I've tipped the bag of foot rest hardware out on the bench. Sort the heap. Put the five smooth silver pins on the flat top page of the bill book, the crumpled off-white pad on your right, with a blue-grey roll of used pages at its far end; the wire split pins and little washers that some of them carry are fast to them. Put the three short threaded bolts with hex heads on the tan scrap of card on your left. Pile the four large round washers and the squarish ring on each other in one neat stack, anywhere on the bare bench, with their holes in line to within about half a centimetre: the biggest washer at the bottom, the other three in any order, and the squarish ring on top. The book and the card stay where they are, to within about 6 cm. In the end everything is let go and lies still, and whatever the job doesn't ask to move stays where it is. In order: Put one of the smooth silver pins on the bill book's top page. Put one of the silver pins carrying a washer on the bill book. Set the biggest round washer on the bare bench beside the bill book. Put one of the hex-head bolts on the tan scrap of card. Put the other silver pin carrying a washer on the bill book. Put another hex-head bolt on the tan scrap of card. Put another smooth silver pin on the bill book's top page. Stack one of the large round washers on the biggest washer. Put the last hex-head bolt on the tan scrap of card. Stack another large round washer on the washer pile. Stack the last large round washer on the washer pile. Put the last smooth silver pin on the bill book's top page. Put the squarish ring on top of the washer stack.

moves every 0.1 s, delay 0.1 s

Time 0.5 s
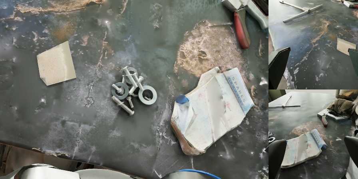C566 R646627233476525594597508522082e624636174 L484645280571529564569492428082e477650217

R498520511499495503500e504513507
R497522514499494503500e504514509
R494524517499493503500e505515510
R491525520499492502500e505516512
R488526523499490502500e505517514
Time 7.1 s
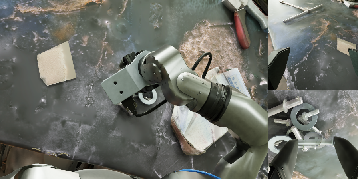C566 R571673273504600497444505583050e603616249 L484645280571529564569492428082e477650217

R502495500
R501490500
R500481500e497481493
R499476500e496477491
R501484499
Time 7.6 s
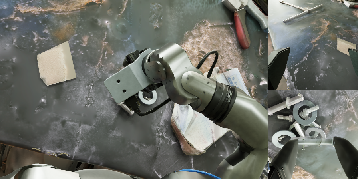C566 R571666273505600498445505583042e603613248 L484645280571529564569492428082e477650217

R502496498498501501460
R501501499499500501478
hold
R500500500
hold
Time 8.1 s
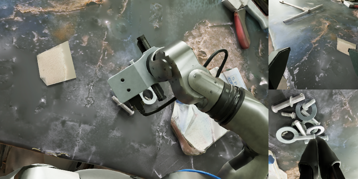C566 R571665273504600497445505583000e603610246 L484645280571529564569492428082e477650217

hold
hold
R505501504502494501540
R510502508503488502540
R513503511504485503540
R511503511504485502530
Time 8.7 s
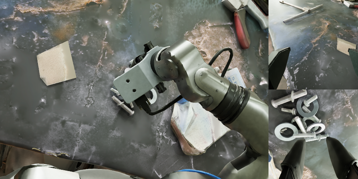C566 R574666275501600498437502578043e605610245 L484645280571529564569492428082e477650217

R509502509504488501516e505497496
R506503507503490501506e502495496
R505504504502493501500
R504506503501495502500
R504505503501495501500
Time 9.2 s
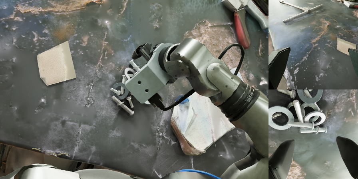C566 R577667278499600502427498569059e608611244 L484645280571529564569492428082e477650217

R504505504501495500500
R504504504502495500500
R503503503502497500500
R502501502
hold
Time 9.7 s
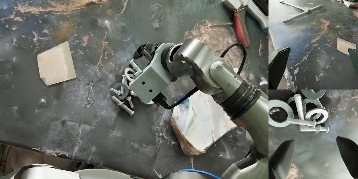C566 R578669279497600503424496565059e609612245 L484645280571529564569492428082e477650217

hold
hold
R500507502495501503500
R501513502489503507500
R499517502486504509500
R496516500487504510500
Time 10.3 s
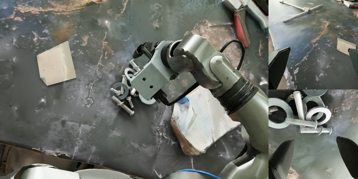C566 R579674279493599493426499568059e609616246 L484645280571529564569492428082e477650217

R495515500493502507500
R495514499497501504500
R495508499e495498502
R497503499e495495501
R499500499
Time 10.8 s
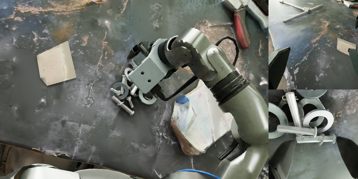C566 R578678279487598487428499569059e608620248 L484645280571529564569492428082e477650217

R499499499
R498499499499499500460
R498499499499499500460
R497499499500499500460
R497499499500500501460
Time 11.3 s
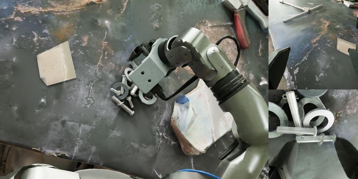C566 R578678279487598487427500569050e607619248 L484645280571529564569492428082e477650217

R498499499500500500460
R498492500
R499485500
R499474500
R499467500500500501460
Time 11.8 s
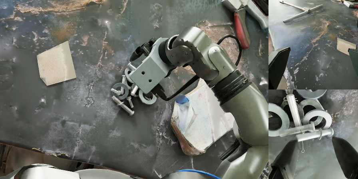C566 R578674279488598487427501569026e607617248 L484645280571529564569492428082e477650217

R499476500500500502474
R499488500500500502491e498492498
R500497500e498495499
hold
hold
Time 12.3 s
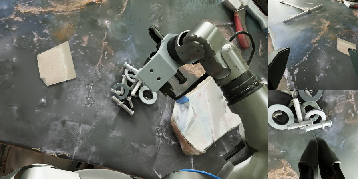C566 R578668279487598486427500568000e606614246 L484645280571529564569492428082e477650217

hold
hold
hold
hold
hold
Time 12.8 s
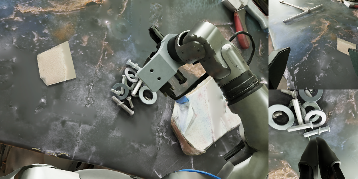C566 R578668279487598487427500569000e607613246 L484645280571529564569492428082e477650217

R500498499500508499517
R500496499501516498517
R502497497501522497513
R503499496501524497500
R504500495501525497500
R504500495501525497500
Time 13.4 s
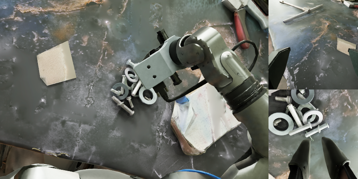C566 R577666278487599493449499586017e607609244 L484645280571529564569492428082e477650217

R505501494500524496500
R505501494500524496500
R506501495500524496500
R506501495500525496500
R506502495500525496500
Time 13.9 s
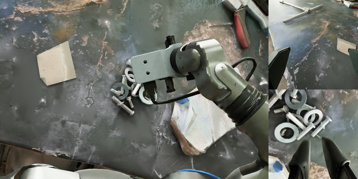C566 R578666276490599499481499598017e606605242 L484645280571529564569492428082e477650217

R505502494499524496500
R504501494499524496500
R504500495499524496500
R504501494499524496500
R504501495499524497500
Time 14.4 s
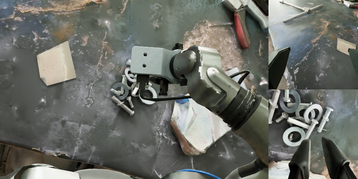C566 R579666273495600501516500599017e603603242 L484645280571529564569492428082e477650217

R504501495499524497500
R504501496499524497500
R504503495498520497500
R504505496498516497500
R504507497499513498500
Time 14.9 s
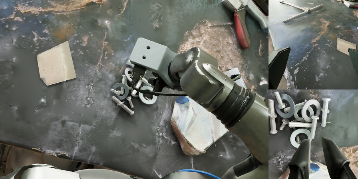C566 R579667271500600500545500589017e600604243 L484645280571529564569492428082e477650217

R503506497499510498500
R502504498499506499500
R502502499
R502501500
R502501500
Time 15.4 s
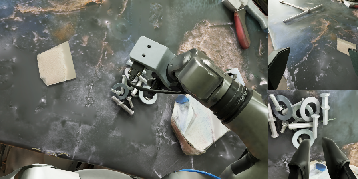C566 R579668271501600500553500585017e600605244 L484645280571529564569492428082e477650217

R502501500
R502501500
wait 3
R501511501500501500500
R502521501500502500500
R500523500
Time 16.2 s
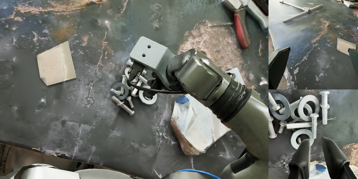C566 R581672271502600499554500584017e600606245 L484645280571529564569492428082e477650217

R497519499
R496510500
R497504499
R497499499
R497498499
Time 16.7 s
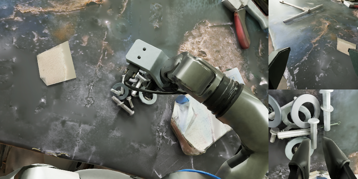C566 R581676271502600499555500584017e601610247 L484645280571529564569492428082e477650217

R497498499500499501483
R498498500500499500483
R498498500500499500493
R498498500501500500494
R499499500501500500494
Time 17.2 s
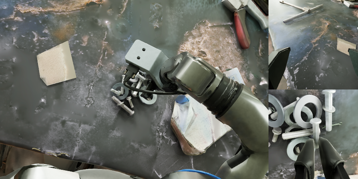C566 R580676270502600499555500584007e601609247 L484645280571529564569492428082e477650217

R499494499
R499489499
R500481500
R501476501
R502482501
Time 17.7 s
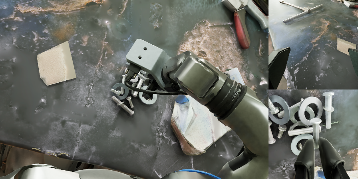C566 R579670270501600499554500584007e600607246 L484645280571529564569492428082e477650217

R503492501
R503499501
R502500501
R502500502
R502500501
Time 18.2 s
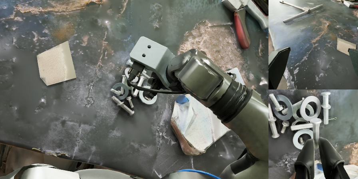C566 R580668270501600500554500584007e601605243 L484645280571529564569492428082e477650217

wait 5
R513495495498500501494
R524489490497500502494
R535491488496499502494
R536497486496498502494
R535501486495498501494
R535500486496498501494
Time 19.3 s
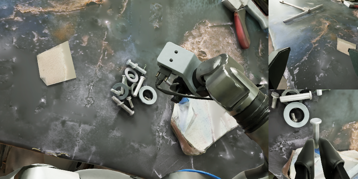C566 R594665265497600494557507582007e610603237 L484645280571529564569492428082e477650217

R536500486496497501494
R536501486496498501494
R536502486495497501494
R535502486495497501494
R533501488496498501494
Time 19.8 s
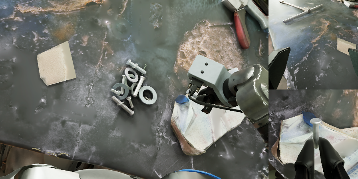C566 R610665259493599488556514581007e619604229 L484645280571529564569492428082e477650217

R523501492497498500494
R516506495498498500494
R512510496
R510512497498498500494
R508510498
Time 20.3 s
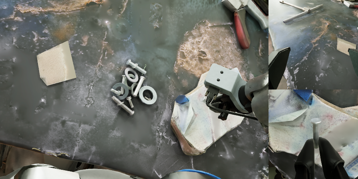C566 R618668256492598484556517581007e623606225 L484645280571529564569492428082e477650217

R507508499499499500494
R505506499
R505506499499499500494
R504505499
R504505500
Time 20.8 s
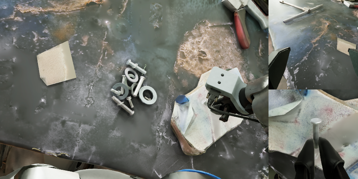C566 R620671255492598483555519581007e624607225 L484645280571529564569492428082e477650217

R503505500
R503504500499499500494
R501502500
hold
hold
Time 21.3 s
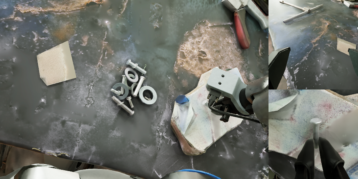C566 R622672255492598482555519581007e624608225 L484645280571529564569492428082e477650217

hold
R499501500500499500514
R499501500500499500510
R500500500500499500508
R500500501
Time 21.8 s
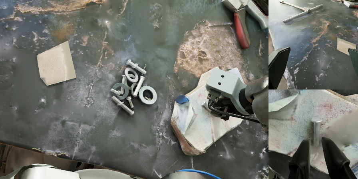C566 R622672255492598482555519581017e624608225 L484645280571529564569492428082e477650217

hold
hold
R490487505502499500500
R482473509503498500500
R470476514505498501500
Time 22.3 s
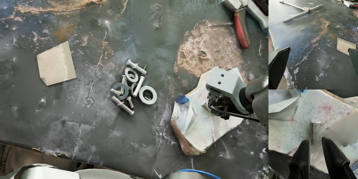C566 R620668257493599484553517583017e623607226 L484645280571529564569492428082e477650217

R464488516505498502500
R460496518505498502500
R472497512503499502500
R472498512504499502500
R469499515505499502500
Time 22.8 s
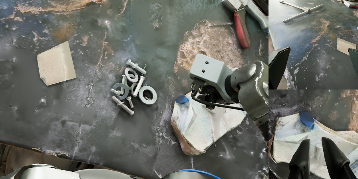C566 R606665263493599490550512586017e617604231 L484645280571529564569492428082e477650217

R461499519506498502500
R473499514504500502500
R473498514504500502500
R470498516505500502500
R465498517506498502500
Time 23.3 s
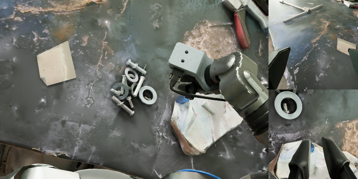C566 R592666270492600496545507589017e611604237 L484645280571529564569492428082e477650217

R474498513505500502500
R480501511503500502500
R483504509503501502500
R484505509503500502500
R487504507502500502500
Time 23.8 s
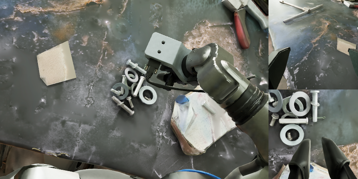C566 R582667275491600502543503590017e605605242 L484645280571529564569492428082e477650217

R489503506
R491502505502501501500
R493501504
R494501503
R494501503501500501500
